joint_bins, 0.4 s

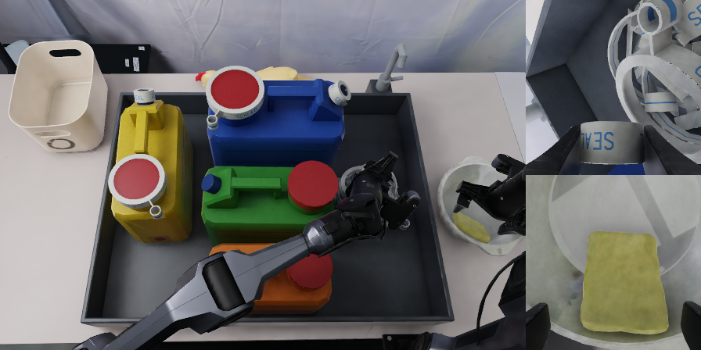R joints -30 103 -67 1 63 -1, 276 -456 106, -1 3 -100, -52 -85 -2, 90. L joints -63 145 -132 35 50 51, 365 -225 131, 65 -32 -69, -49 51 -70, 39. Camera 2 23 920, 42 -2 -91, -2 -100 1

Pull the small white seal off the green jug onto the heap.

129 129 128 127 128 130 232 128 128 128 128 129 128 0
